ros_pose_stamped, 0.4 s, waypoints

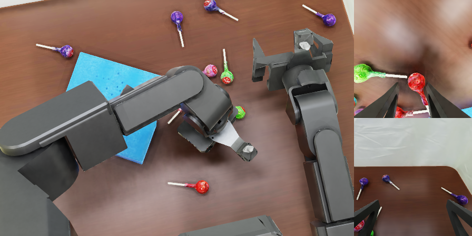R 436 -235 112, 92 -1 -39, -2 -100 -1, 99. L 310 -66 29, -5 -5 -100, -59 81 -1, 40. Camera 107 43 1055, 23 -5 -97, -22 -98 0
right_pose: {position: {x: 0.4361, y: -0.2354, z: 0.1119}, orientation: {x: -0.832, y: 0.011, z: -0.554, w: 0.000}}
right_gripper: {position: 0.0993}
left_pose: {position: {x: 0.3095, y: -0.0665, z: 0.0295}, orientation: {x: 0.310, y: -0.950, z: 0.018, w: 0.032}}
left_gripper: {position: 0.0402}

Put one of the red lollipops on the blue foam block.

left_pose: {position: {x: 0.3059, y: -0.0655, z: 0.0180}, orientation: {x: 0.326, y: -0.945, z: 0.012, w: 0.039}}
left_gripper: {position: 0.0377}
